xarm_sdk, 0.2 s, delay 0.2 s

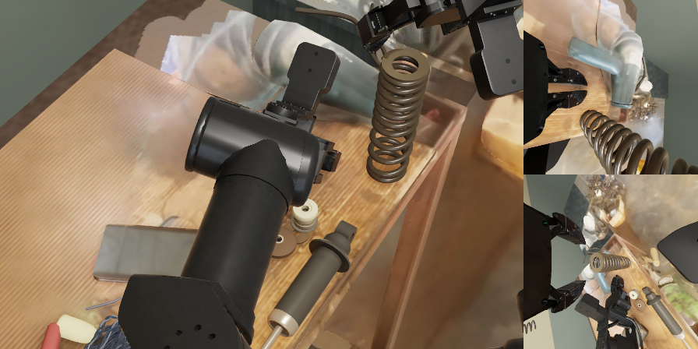R 346 -148 238, 40 -31 -86, 61 79 0, 87. L 421 -101 18, 7 -67 -74, -99 -12 0, 11. Camera 83 561 885, 35 -53 -78, -84 -55 0
right.set_servo_cartesian([346.1, -147.6, 238.4, -179.9, 30.3, 142.7])
right.set_gripper_position(703)
left.set_servo_cartesian([421.3, -100.7, 18.1, 179.6, -42.2, -83.0])
left.set_gripper_position(90)

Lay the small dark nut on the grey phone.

right.set_servo_cartesian([345.9, -147.7, 238.3, -179.8, 30.3, 142.8])
right.set_gripper_position(711)
left.set_servo_cartesian([425.8, -81.2, 51.8, 179.9, -41.8, -80.2])
left.set_gripper_position(0)
